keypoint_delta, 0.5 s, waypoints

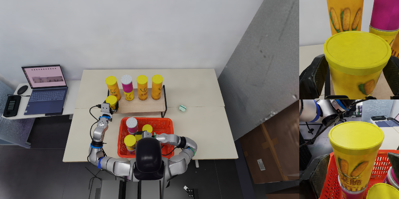R -83 983 287, -98 22 -2, -2 1 100, 76. L -232 923 524, 18 10 98, 98 2 -18, 66. Camera 1174, 1 86 51, 100 -1 0

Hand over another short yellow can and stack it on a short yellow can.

R536483516499494503497494493 L492461465521497481551499499
